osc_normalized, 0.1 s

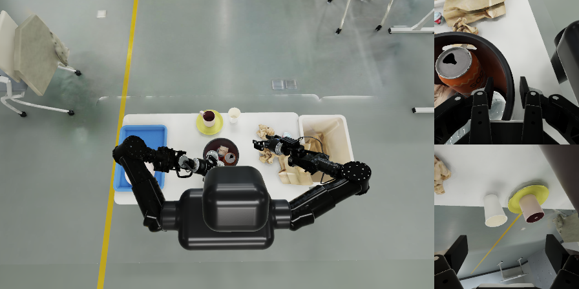R 382 -199 270, 53 46 -71, -40 88 27, 84. L 214 18 245, -5 -73 -68, -98 17 -10, 36. Camera 11 32 1375, 29 0 -96, -1 -100 0

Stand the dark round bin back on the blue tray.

[0.031, -0.153, -0.089, -0.051, 0.000, -0.144, -0.90, -0.005, -0.001, -0.013, 0.002, 0.005, -0.001, 0.19]
